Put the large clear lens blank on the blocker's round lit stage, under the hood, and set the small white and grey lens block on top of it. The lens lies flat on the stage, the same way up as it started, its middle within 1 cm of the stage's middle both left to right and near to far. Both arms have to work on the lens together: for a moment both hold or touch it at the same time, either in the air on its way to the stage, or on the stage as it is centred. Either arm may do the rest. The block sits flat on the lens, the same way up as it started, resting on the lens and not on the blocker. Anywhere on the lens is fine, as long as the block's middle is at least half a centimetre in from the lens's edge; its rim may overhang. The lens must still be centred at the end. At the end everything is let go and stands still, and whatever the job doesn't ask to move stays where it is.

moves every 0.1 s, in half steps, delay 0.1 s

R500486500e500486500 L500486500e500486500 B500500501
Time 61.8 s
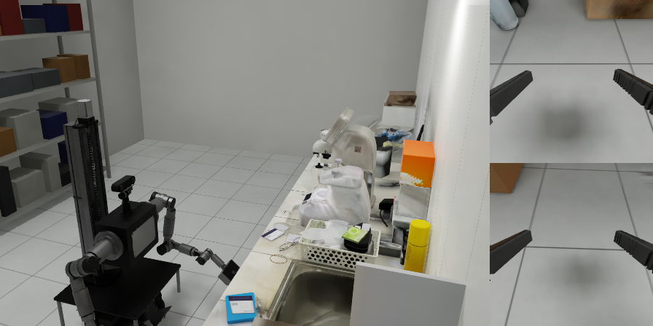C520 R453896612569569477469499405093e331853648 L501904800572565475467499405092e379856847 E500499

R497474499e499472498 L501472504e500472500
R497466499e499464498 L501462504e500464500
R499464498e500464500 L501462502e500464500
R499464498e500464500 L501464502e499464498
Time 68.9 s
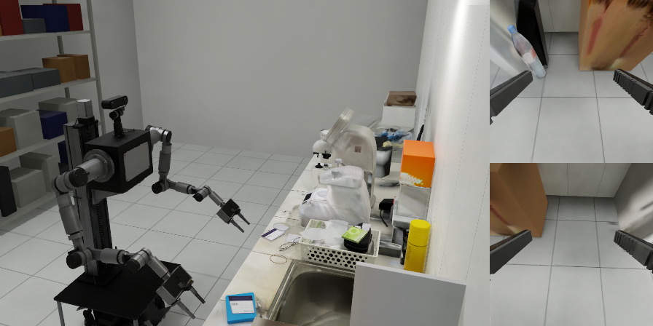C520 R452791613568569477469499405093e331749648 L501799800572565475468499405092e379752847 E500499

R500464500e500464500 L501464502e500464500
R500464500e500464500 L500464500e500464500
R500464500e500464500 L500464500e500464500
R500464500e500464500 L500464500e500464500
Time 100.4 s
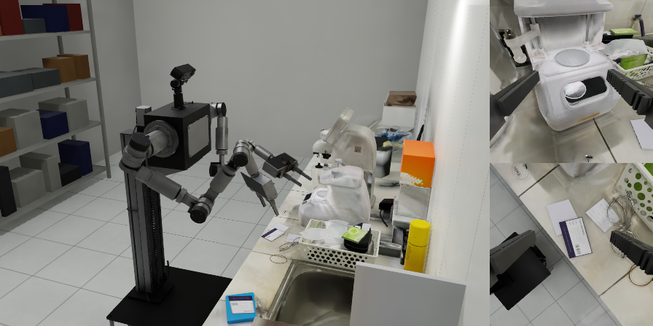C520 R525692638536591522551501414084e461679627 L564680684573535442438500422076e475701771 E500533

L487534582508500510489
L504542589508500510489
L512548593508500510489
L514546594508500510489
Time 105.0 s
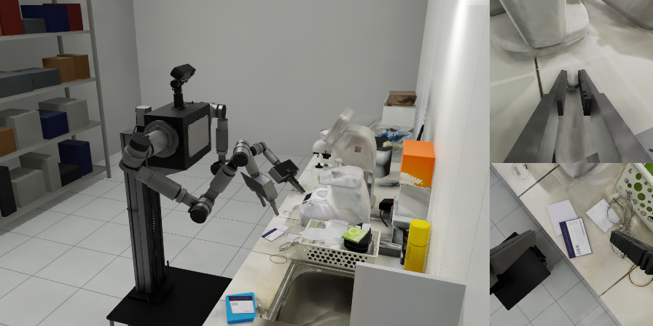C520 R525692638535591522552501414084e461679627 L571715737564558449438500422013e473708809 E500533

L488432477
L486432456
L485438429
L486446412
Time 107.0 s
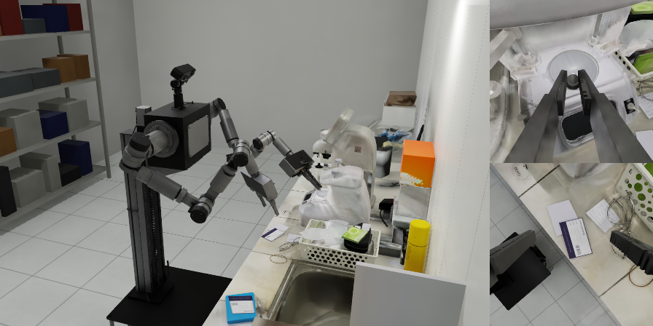C520 R525692639535591522552501414084e461679627 L579682671564559450438500421013e499679757 E500533

L520498483
L513498489
L506498494
hold
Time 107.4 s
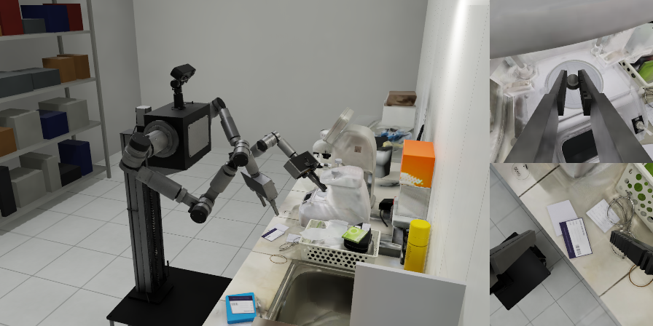C520 R525692639535591522552501414084e461679627 L584682668564558450438500421013e502676756 E500533

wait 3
L500502500
L499504498
L501504497
L501504497503500501500
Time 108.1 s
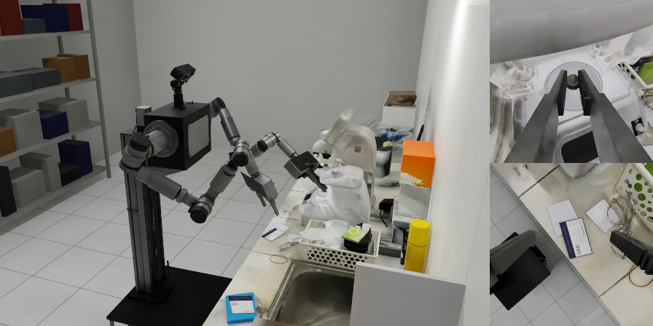C520 R525692639535591522552501414084e461679627 L584682668564558450438500421013e502676756 E500533

L499500498503500501517
L499494498500500500517
L500496500500500500511e511496509
Le511498509
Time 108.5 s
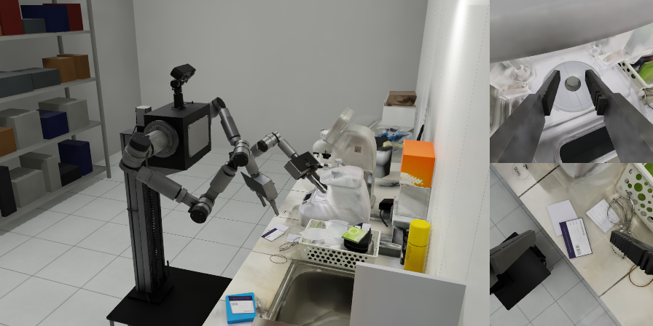C520 R525692639535591522552501414084e461679627 L584683667564559450438500421029e502675756 E500533

hold
hold
hold
L499492503
L495486504
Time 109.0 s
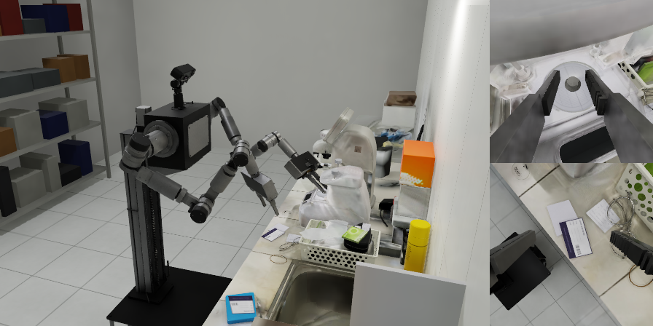C520 R525692639535591522552501414084e461679627 L584683668564559450438500421029e503675757 E500533

L490480508
L487476511
L465474528
L443476544
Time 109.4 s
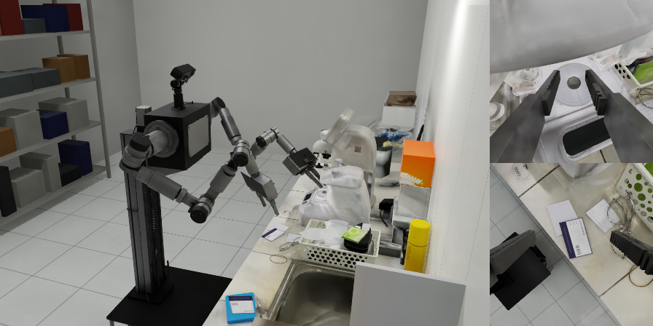C520 R525692639535591522552501414084e461679627 L581677670564559450439500421029e503675757 E500533

L441484546
L447488543
L455490536
L463492529e496514514
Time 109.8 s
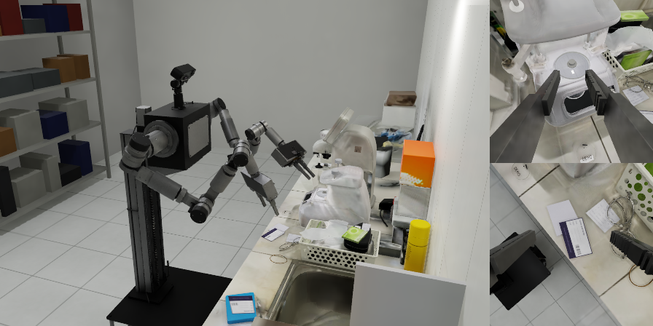C520 R525692639535591522552501414084e461679627 L569672679564558450438500421029e500680759 E500533

L475496521e500510513
L485496513
L494498506
hold
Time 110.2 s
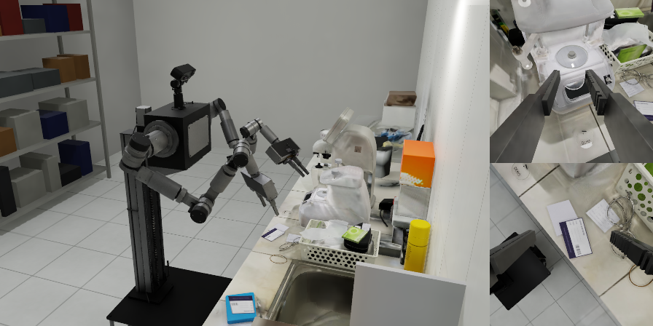C520 R525692639535591522552501414084e461679627 L565671682564558450438500421029e499682760 E500533

hold
hold
hold
hold
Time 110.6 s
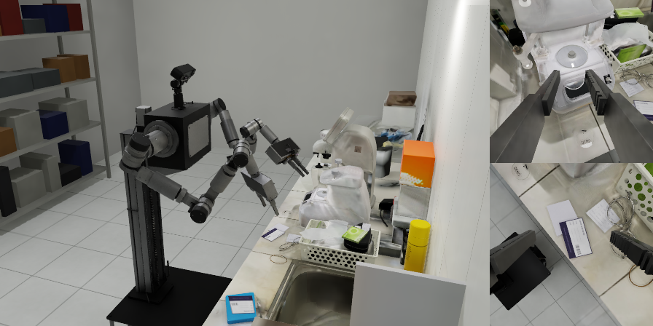C520 R525692639535591522552501414084e461679627 L565671683564558450438500421029e499682760 E500533

hold
hold
hold
hold
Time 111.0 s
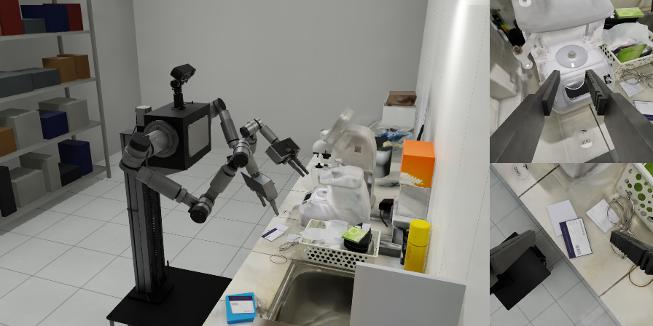C520 R525692639535591522552501414084e461679627 L565671683564558450438500421029e499682760 E500533

hold
hold
hold
hold
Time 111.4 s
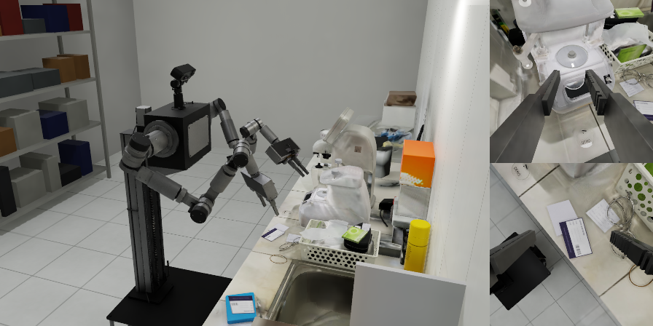C520 R525692639535591522552501414084e461679627 L565671683564558450438500421029e499682760 E500533

done
